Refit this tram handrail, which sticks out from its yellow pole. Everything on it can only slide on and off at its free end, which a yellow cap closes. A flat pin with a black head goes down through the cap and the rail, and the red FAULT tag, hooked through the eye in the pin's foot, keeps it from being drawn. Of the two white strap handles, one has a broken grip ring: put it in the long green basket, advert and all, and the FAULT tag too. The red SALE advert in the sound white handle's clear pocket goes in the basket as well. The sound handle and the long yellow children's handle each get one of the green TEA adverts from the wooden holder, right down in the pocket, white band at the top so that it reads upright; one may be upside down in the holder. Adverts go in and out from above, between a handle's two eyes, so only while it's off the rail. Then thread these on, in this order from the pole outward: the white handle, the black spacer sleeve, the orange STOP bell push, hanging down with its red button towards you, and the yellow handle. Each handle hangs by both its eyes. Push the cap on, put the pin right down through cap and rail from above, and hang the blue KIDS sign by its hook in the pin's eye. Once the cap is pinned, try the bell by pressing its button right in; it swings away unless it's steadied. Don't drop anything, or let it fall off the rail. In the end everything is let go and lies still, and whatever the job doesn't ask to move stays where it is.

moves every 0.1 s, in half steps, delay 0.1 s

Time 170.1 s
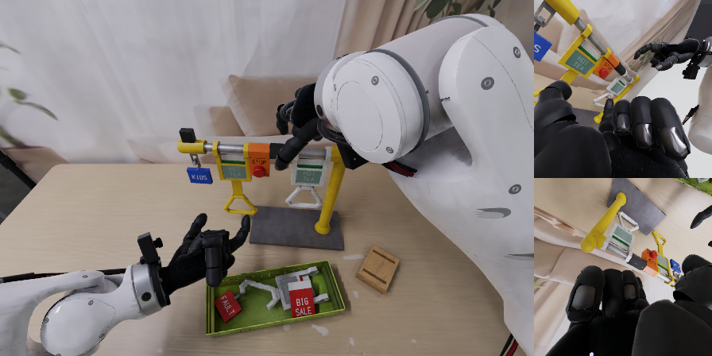C546 R515568333466594503492500400067e582571261 L479597320509499600600500491067e383551240

hold
hold
hold
hold
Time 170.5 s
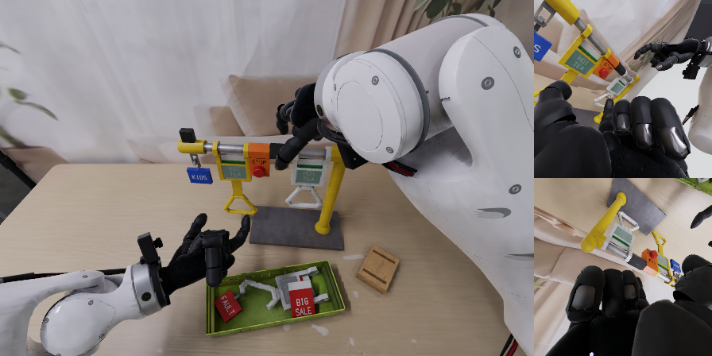C546 R515568333466594503491500400067e582571261 L479597320509499600600500491067e383551240

hold
hold
hold
hold
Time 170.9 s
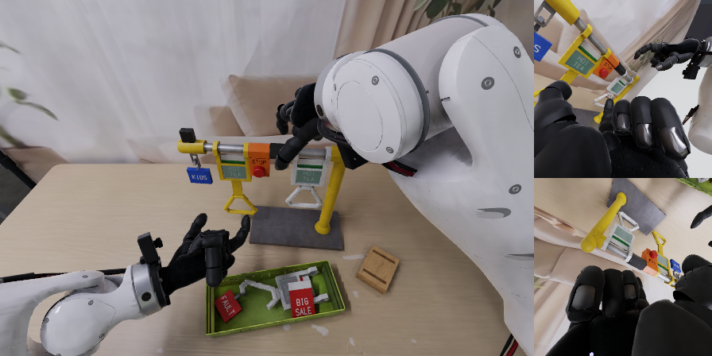C546 R515568333466594503491500400067e582571261 L479597320509499600600500491067e383551240

hold
hold
hold
hold
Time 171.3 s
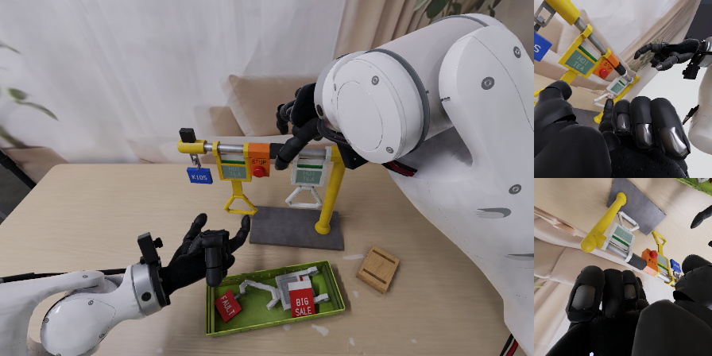C546 R515568333466594503491500400067e582571261 L479597320509499600600500491067e383551240

done
